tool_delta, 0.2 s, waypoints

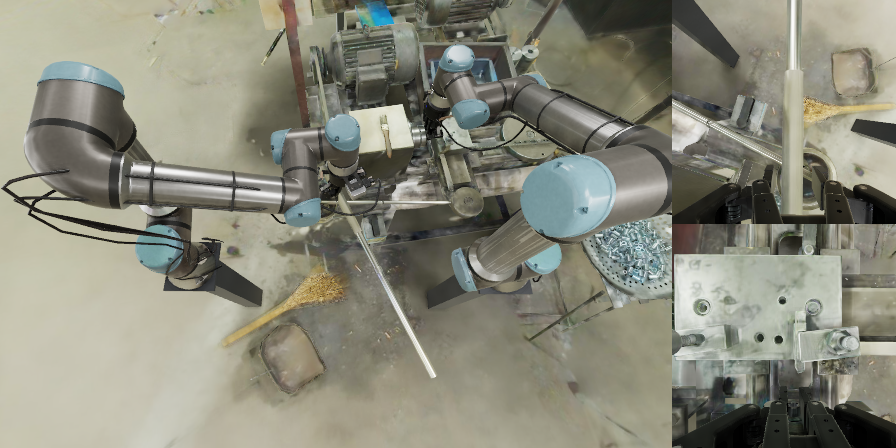R 283 924 649, 0 100 0, 15 0 -99, 14. L 5 897 426, -1 100 0, -90 -1 -45, 40. Camera 1846, -2 94 34, 100 2 0

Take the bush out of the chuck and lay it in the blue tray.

R500500500500500500486 L501499490500500500499
